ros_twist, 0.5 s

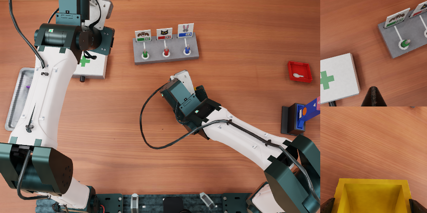R 327 -57 84, 60 -7 -80, 28 -91 29, 62. L 445 188 239, 54 -16 -82, -29 -96 -1, 0. Camera 22 29 897, 32 1 -95, -1 -100 -1

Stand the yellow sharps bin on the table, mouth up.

right_twist: {linear: {x: 0.020, y: 0.165, z: -0.018}, angular: {x: 0.55, y: -0.88, z: -0.05}}
right_gripper: {position: 0.051}
left_twist: {linear: {x: -0.001, y: 0.000, z: -0.003}, angular: {x: -0.01, y: 0.00, z: 0.01}}
left_gripper: {position: 0.000}
